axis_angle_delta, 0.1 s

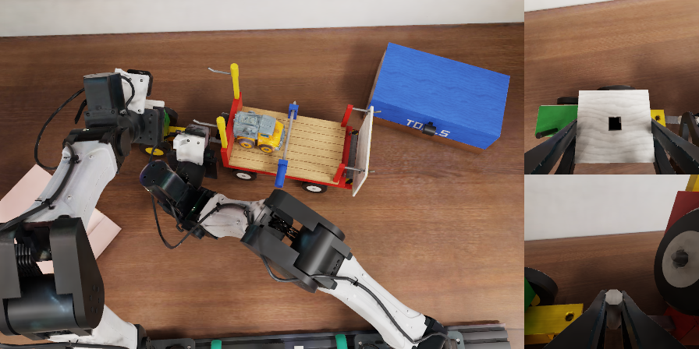R 446 133 63, 96 -23 -18, -23 -97 1, 14. L 459 244 120, 63 -10 -77, -15 -99 0, 61. Camera 23 28 898, 36 -2 -93, -4 -100 0

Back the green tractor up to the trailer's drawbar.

right position: 0.0 0.0 0.0; gripper: 1.1
left position: -0.1 0.1 0.0; rotation: 0.26 0.11 0.96 0.4; gripper: 5.6
